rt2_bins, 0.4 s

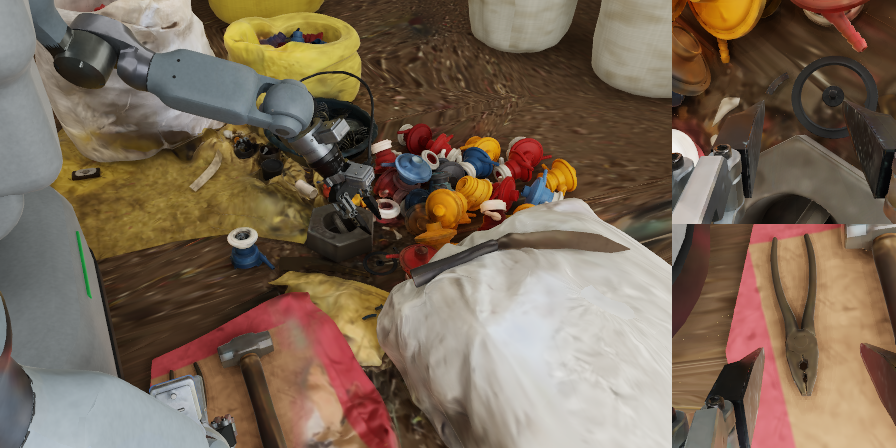R 121 -302 145, 7 67 -73, 99 -11 0, 54. L 574 23 92, 44 -37 -82, -82 -54 -19, 43. Camera 116 -747 836, 33 69 -64, 90 -44 -1

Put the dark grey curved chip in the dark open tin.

0 128 128 128 128 128 128 118 157 116 114 147 129 125 147
